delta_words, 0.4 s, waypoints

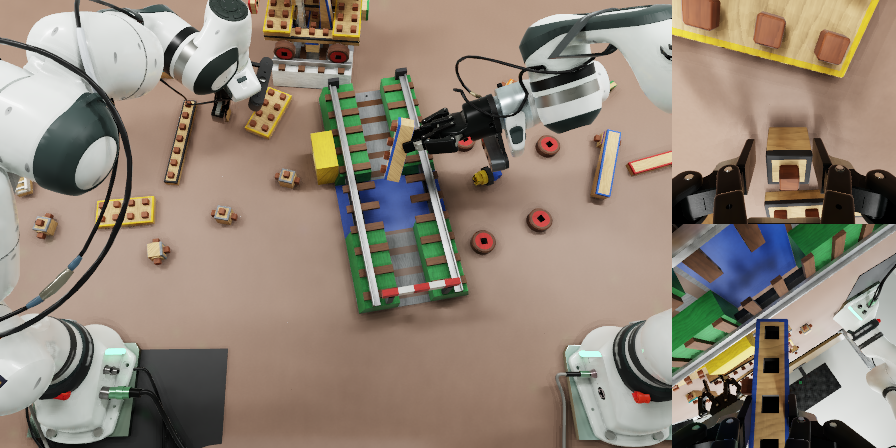R 136 854 493, -92 35 -15, -6 -52 -85, 32. L -280 1016 675, -25 97 3, -17 -1 -99, 49. Camera 1035, -1 94 35, 100 1 0

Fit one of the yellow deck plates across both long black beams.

R right 0 tipaway 0 close 32 L right 19 up 45 near 10 tipaway 2 ccw 10 tipright 2 open 1
